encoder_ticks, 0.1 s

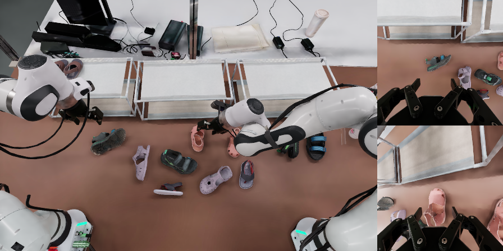R joints -4 35 42 -126 -26 174 56, 453 -61 79, 14 46 -88, 1 -89 -46, 85. L joints -34 -25 19 -147 9 122 -22, 393 439 253, 0 0 -100, 3 -100 0, 85. Camera 6 6 1012, 46 2 -89, 3 -100 0
2005,2446,2529,611,1758,4032,2685,85,1662,1766,2268,379,2145,3439,1802,85

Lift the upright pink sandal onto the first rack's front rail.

2160,2407,2497,786,1768,3645,2774,85,1662,1766,2268,379,2145,3439,1802,86
